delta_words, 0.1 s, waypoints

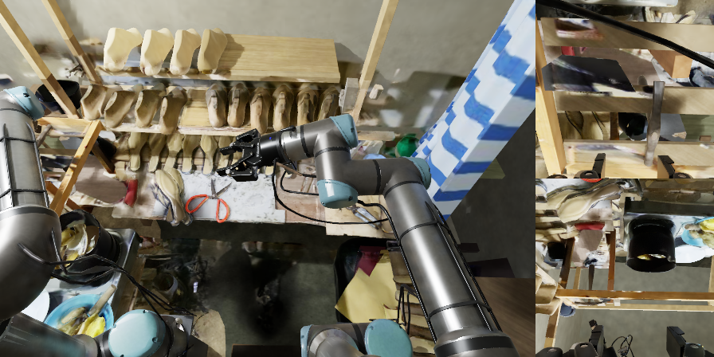R -121 609 460, -92 39 4, -4 0 -100, 59. L -713 661 628, 2 90 44, -100 0 6, 51. Camera 1047, -1 83 56, 100 1 0

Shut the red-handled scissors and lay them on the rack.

R right 0 tipnear 1 open 1 L right 47 up 60 near 41 tipnear 1 tipright 1 open 18
